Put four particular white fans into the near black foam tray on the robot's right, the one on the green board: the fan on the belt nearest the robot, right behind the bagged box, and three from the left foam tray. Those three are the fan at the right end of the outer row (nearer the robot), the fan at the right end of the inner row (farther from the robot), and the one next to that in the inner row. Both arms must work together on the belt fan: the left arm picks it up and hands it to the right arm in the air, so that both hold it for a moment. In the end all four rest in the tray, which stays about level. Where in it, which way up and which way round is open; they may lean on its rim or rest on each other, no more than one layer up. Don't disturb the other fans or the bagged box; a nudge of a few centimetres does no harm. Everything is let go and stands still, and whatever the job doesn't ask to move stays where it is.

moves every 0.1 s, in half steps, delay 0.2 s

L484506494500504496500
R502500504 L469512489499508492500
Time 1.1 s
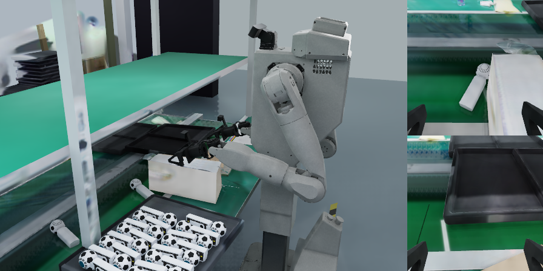C520 R509693762413533537539500592089e653686696 L463677648413535536538500593089e608687594

R502500504 L449518482497512488500
L439516484497516488500
L436522488497518488470
L438526491498520490470
L442532496497522488484e406496435
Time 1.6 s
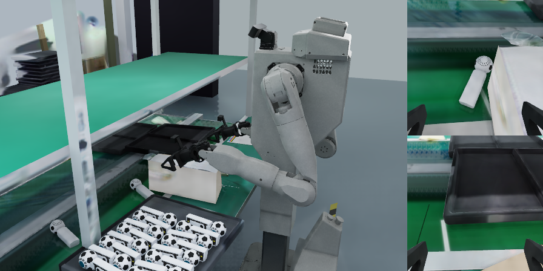C520 R509693762413533537539500592089e653686696 L453684645423544545548495588076e595689588

L442534496497522488500e405490434
L444536502497522488500
L447540507496522486500
L454542515498522484500
L453542513498522484500
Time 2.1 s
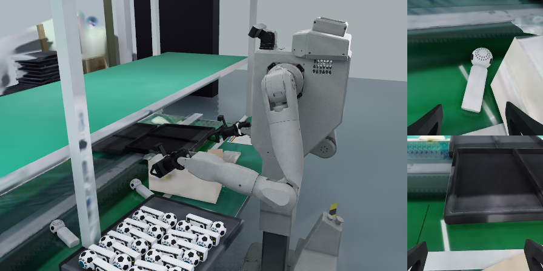C520 R509693762413533537539500592089e653686696 L441695646439553559563488577059e573688576

L454542509495518483500e404474458
L458538509495516483500e410472462
L470520502495510489500
L474514500496506491500
L482518508497508488500
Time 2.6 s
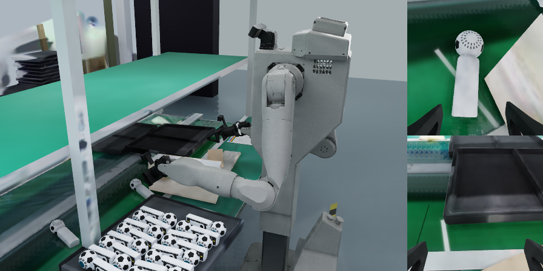C520 R509693762413533537539500592089e653686696 L433707650458562566572478566059e554684569

L486524508496508486500e449478482
L481512501496504491500e451476477
L480504493495504493500
L483502496495504493500
L487504499497502493500
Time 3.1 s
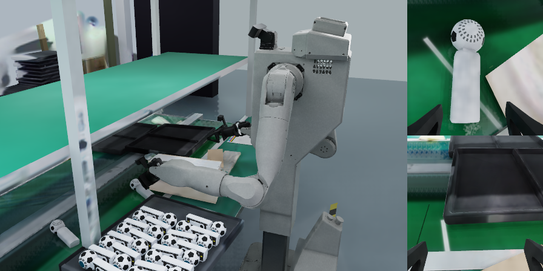C520 R509693762413533537539500592089e653686696 L430712652468567567573472563059e545681567

L493508505497504493500
L493510505499504492500e468478481
L494504502e470476476
L487494490
L484488487
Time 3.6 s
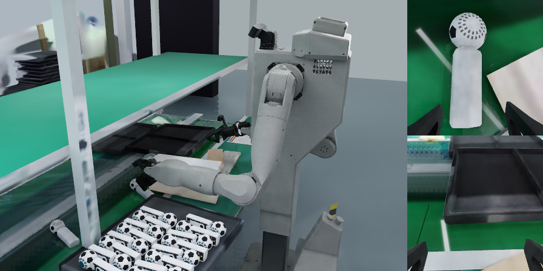C520 R509693762413533537539500592089e653686696 L431716655476570568572466560059e539678566

L491490495
L497494497
L497494499
L497496499
L497496499
L497496499
L490506508
L485516517
L479528526
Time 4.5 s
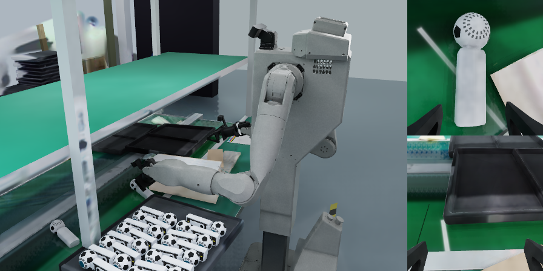C520 R509693762413533537539500592089e654686696 L428715653474570567572468561059e536677565

L481538536e467494518
Re510500518 L483538537e466492517
Re510500520 L484530528
L477524518
L484528524
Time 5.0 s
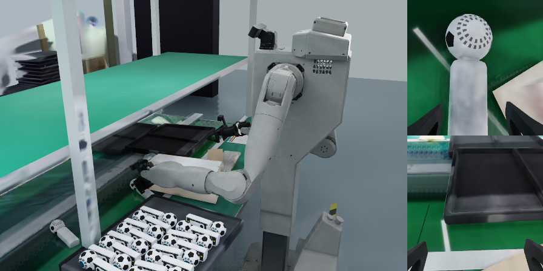C520 R509693762413533537539500592089e654686697 L424723661475570567572467561059e531677570

L497530529e483498516
L501528528e483496511
L498512512
hold
L502502499500502500460
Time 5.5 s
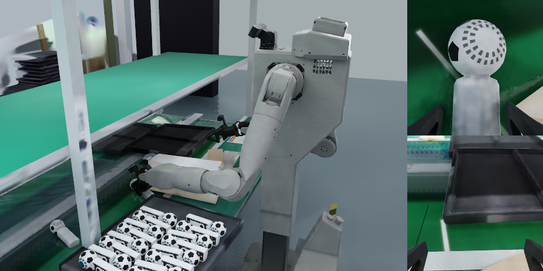C520 R509693762414533537539499592089e654686698 L421729666474570566572469562059e528677573

L503502501500502500460
L499502498498500501460
L499502498498500501460
L500502500500500500460
L502502499499500498460
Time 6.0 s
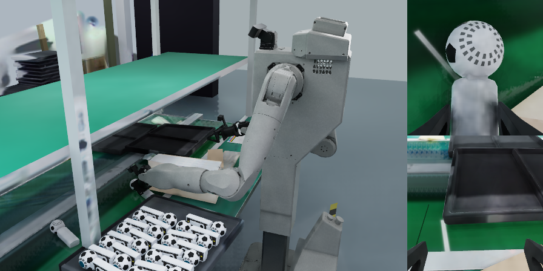C520 R509693762413534537539500592089e655685698 L421729666474570567573468561044e527676573

R501498493496496502500 L505486487
R500494485493494505500 L509470475
R503490475490490506500 L514454462
R504486468486486508500e521492509 L515448453
R503484466487484510500e522492510 L516444456504500500490e509468438
R504484468489484509500 L515440463507500501490e506466437
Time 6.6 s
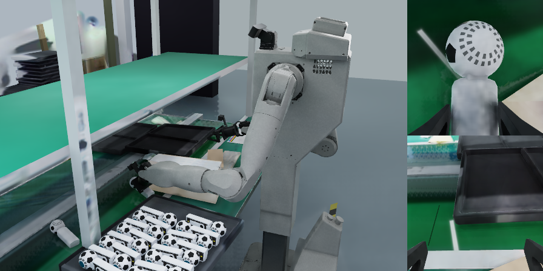C520 R508692757410532529533509594089e656685698 L423721659474571566572469562044e529674567

R506484467486486508500 L506432474512500504490
R505482465485486511500 L500428485519498503490
R505482465485486511500 L506428498524500501490
R506486467484486509500 L515430505524502501490e508482468
R506484467484484509484 L519432505524500501490e509478464
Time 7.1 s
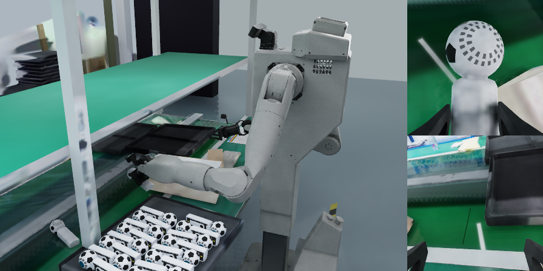C520 R509687748404526512519523595089e660683699 L423703653472561574572463559044e531668556

R506482467487484510484 L518430501522502501490
R506482467487486510492 L522430506524502501490
R506482467485486511500 L531434513526504500490
R506482467484486509500 L544438523526506500490e521492478
R507484469486486508500 L549448525525506498490e520490476
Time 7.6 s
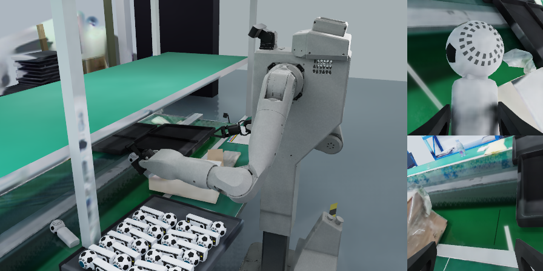C520 R510683739402518496503538592072e663682700 L427685654471544585573452549044e534666550

R507482469487484510500 L551450524523508497490
R508484466487484510500 L551450524523508497490
R507484469484486509500 L554450530523508499490
R507484469484486509500 L560454534523508499490
R507484469484484509500 L564464534523508497490e528506495
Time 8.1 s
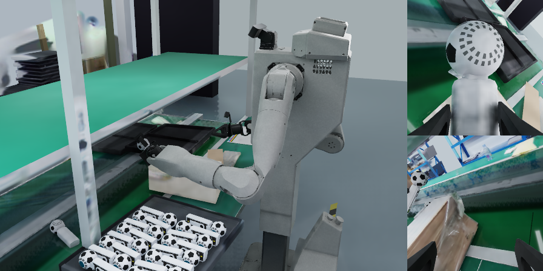C520 R511678731402508481487549586072e664681700 L438672661477527593574443535044e539666547

R508486468486486508500 L562464535523508497490e526506495
R508486468486486508500 L562466535521510498490
R508486466484484509500 L564466534520510496490
R507486469484484509500 L565466536522508495490
R507486469483484507500 L565468536520508496490
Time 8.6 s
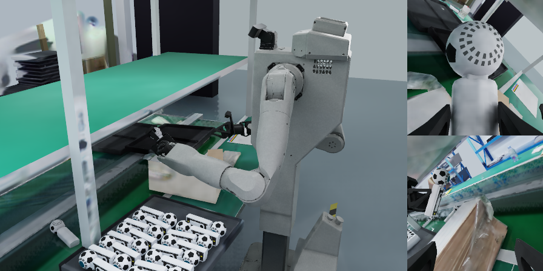C520 R513673723405496468472559576072e665681700 L452664669484511598575436520044e546669548

R508484468484486509500 L565470536520508496490
R507482469484486509500 L566470538520510496490
R507484471484486509500 L566470538520508496490
R507482471484484509500 L566472538520508496490
R507482471486484508500 L565472536522508495490
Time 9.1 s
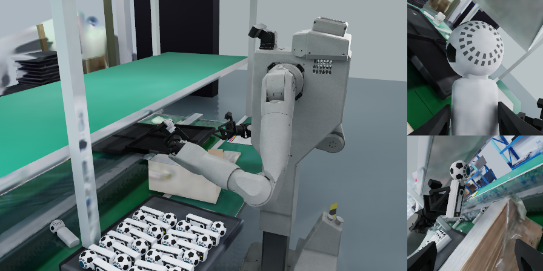C520 R515668715411483457458566562072e665681701 L467657678490497599574433505044e553673552

R505482472486486508500 L565472536521508493490e539528531
R505482472484486509500 L563470536519508494490e541530535
R507484471484484509500 L566470538519508494490
R508482473484484509500 L566470538519508494490
R507482475484486509500 L560472534520506496490
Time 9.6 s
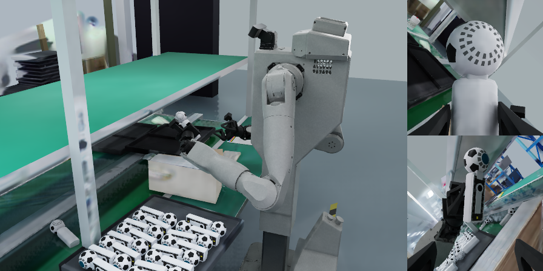C520 R517664707419470449445570545072e664681701 L482651687496482598570430490044e560679558

R504490483492492506500 L539478521514504496490
R502494488495494504500 L531482517512502497490
R502492490493494505500 L530482515510502498490
R502492490493494503500 L530482515510502498490
R502494490494496502500 L530484514509504496490
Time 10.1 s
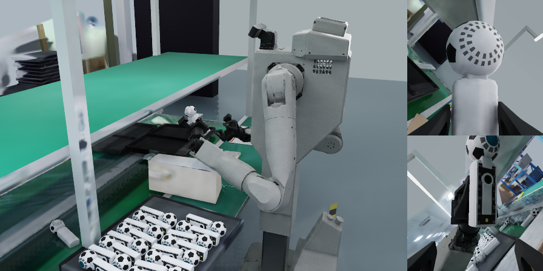C520 R518661703426461446438571534072e663682701 L491647693498472596568429481044e566683563

R502494495497496503500 L519488509507502497490
R502496495 L516488506506502500490
R501496497496498502500 L516488506506502500490
R500496496496496502500 L518488506508502499490
R502496495497496503500 L516488506508502499490
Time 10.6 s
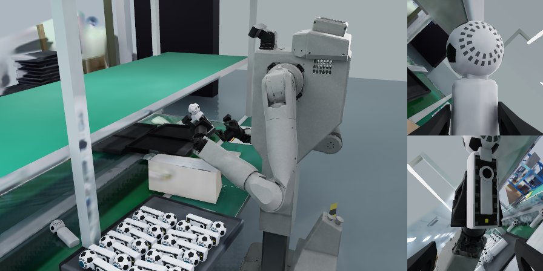C520 R519660701428459445436571530072e662682701 L496645696499468595567429477044e568684566

R500496496 L516488506506502498490
R501496497496498502500 L515490505
L509492501
L506496500
L504496500
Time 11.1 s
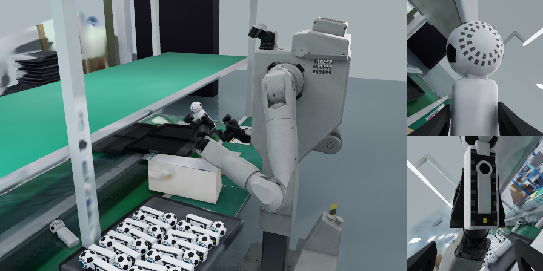C520 R519659700429457444435571527072e662683701 L498644698499466594566429475044e569685567

L504496500
L504496500
L504496498
L504496498
hold
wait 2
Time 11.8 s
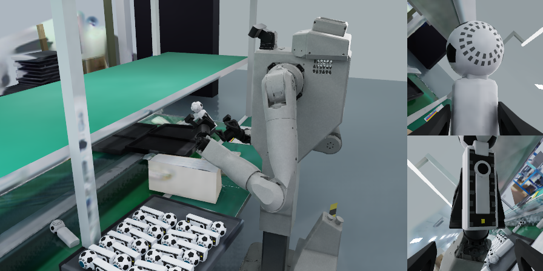C520 R519659700429456444435571527072e661683701 L499643698499465594566429474044e570685567

hold
R487494490
R475488482
R466482475
R461480475
R461480473
R461480473
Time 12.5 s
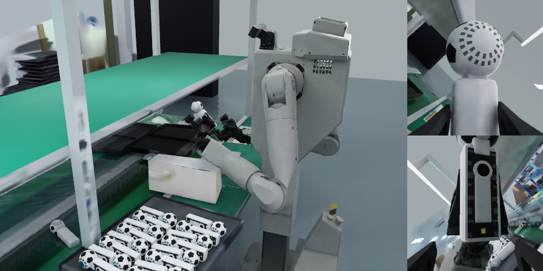C520 R514656695430456444434571526072e657685699 L499643698499465594565429474044e570685567

R465484480
R472486484500504500500
R484494494500504500460
R495498498500502500460e499502509
R498502501502500499460e502502514
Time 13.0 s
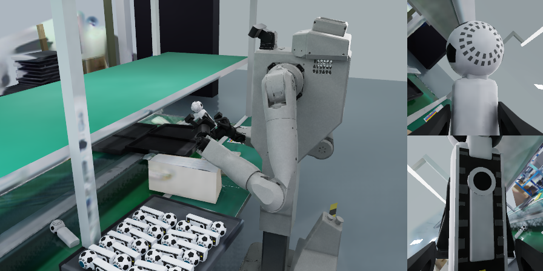C520 R507652690430455445434571526057e650687696 L499643698499465594565429474044e570685567

R502502504502500499460
R501502502502500499460
R500502500502500499460
hold
hold
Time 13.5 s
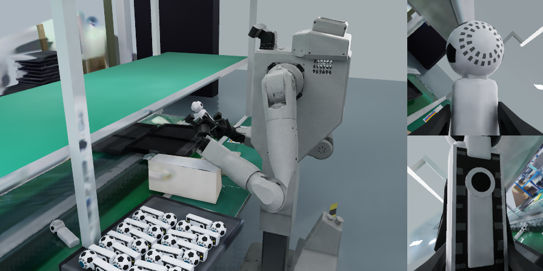C520 R506652690429456445435571527044e650687696 L499643697500465594565429474044e570685567

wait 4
L500502500500500500521
L500502500500500500521
L500500500500500500519
R502494504
R502492504
R501494502
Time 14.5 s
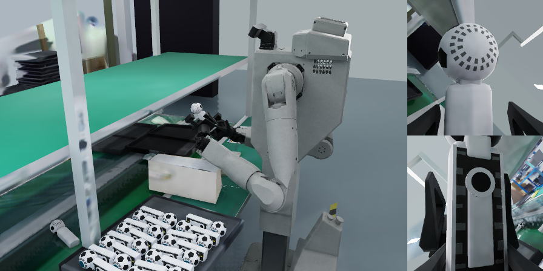C520 R506654690429458444436572527044e650687697 L499643697500465594565429474063e570685567

R500494500
R508498529 L488500472499500503500
R515504557502502499490 L477500445497502503500
R513506551 L477504449
R504514546509500496490 L483504453488506507500
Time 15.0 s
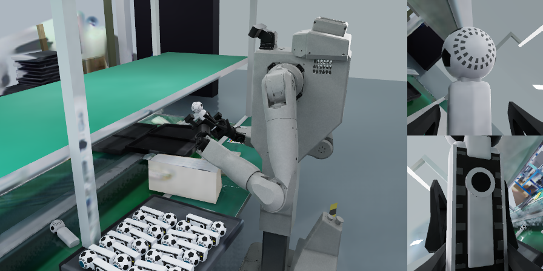C520 R507653696429457445436571528044e650687699 L497642693500464593566430473063e569683564

R498518553510500494490 L485500448483512511500
R492520564512502493490 L477500440482512514500
R487522568514504492490 L475496445479512517500
R483524563514504492490 L481498454477516518500
R483526563516504491490 L479494455475516519500
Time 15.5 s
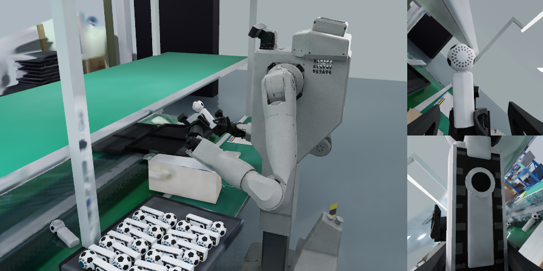C520 R507658711425466443440571536044e650688708 L492641679511476597571434476063e560673550

R481526564515504489490 L473494451474514522500
R483524568515504489490 L475494450474514522500
R482524566515504489490e493498570 L477496449475514519500
R482526566515504489490e494494574 L474496448475512519500e441402436
R484526570517504489490 L473498446474512522500e441390436
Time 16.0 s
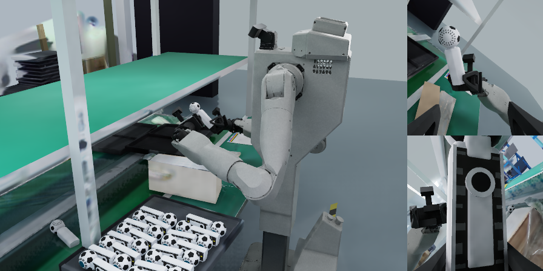C520 R503663726421478442447571546044e647689721 L488639668527498596577441477063e546658537

R484524572515506489490 L473496440473514522500e444382439
R483522568515504489490 L470496434469514524500e448376444
R484524565515504489490e493486570 L466494430470514526500e456374447
R484524570517506489490e496482578 L470498428468514527500e465374452
R485522573516506487490 L471504425467512525476e477382460
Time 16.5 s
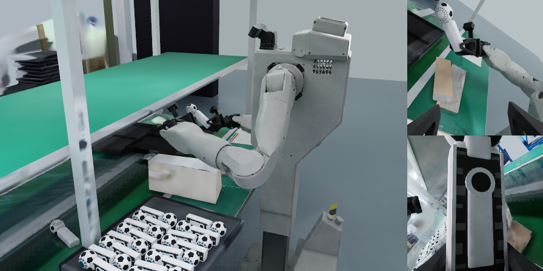C520 R500669742418493443455569556044e645687735 L482638655535520591584450479063e536636525

R485522573514506488490 L472508423468510522476e489402468
R484520570512506488490 L475514426469508519488
R484524570514506488490e493474570 L482520425470506517500
R485524573516506487490e496468580 L485524422471502514500
R486520582518506486490 L487526423475500513500
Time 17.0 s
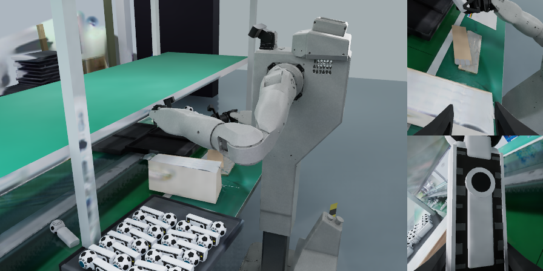C520 R496676759415508448465566566044e643683750 L475637638535549580592464482039e534618518

R486518580516506487490 L490524428479498511500
R485516573515506489490 L493526431480496510500
R487520573514506488490e491466562 L494528429480494510500
R487522573514508488490e493462566 L497526430482492510500
R488516581516508487490 L504528433486490508500
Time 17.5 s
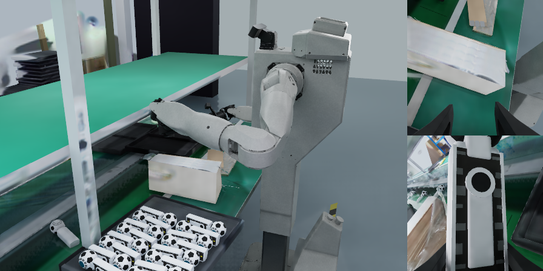C520 R494681776415523453475561575044e641677764 L471641619525569568596474490039e542621516

R487514583516508487490 L509532433486488508500e564524493
R486516575514506488490 L509534433488486507500
R488518574514508488490e486462554 L513536434489484505500
R489518576516508487490e487458557 L518536434492482506500
R492514579516508487490 L519536436492482506500
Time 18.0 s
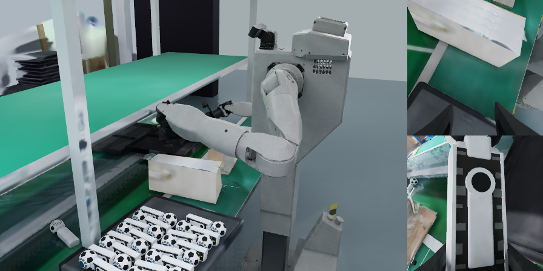C520 R491686793416538462486554583044e638670776 L472647602512579561598483503039e557627515

R490508584516508487490 L523538436493480503500
R489512583516510487490 L526538437494480502500e584548519
R489516578514508488490e479462543 L526536439495480504500e583554526
R490514576514508488490e482458545 L527536441498476505500
R492508584516510487490 L530536442498474505500
